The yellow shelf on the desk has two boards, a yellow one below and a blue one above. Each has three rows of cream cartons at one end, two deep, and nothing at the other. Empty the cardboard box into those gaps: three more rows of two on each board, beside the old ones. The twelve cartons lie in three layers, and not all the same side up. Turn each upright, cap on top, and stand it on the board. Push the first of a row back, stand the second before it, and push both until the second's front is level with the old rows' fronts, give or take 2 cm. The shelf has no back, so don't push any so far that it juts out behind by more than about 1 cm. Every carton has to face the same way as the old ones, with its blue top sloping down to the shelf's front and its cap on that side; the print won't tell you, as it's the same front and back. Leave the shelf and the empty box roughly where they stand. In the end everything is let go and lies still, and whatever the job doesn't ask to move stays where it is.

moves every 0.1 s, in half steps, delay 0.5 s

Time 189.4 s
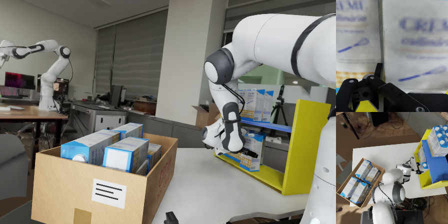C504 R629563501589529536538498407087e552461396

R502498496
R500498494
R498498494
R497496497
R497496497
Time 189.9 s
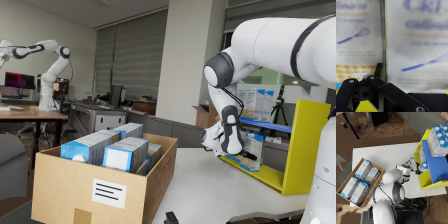C504 R628566501589529536537499407087e553464396

R499496496
R500496494
R502498493
R502500493
R500500494
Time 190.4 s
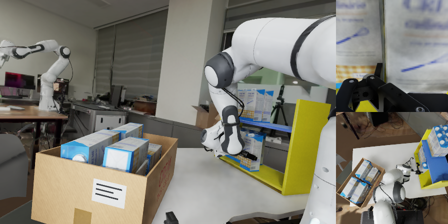C504 R629566501589530535537499407087e553464396

R499500496
hold
hold
hold
hold
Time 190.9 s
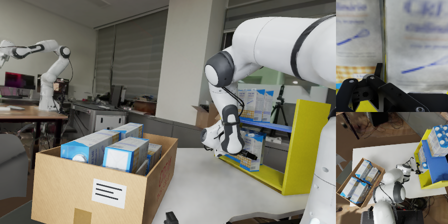C504 R629566501589530535537499407087e553463396

hold
R482506492
R463514485
R437516473
R420516466
R431510470
R441508474503502503500
R453508480505502509500
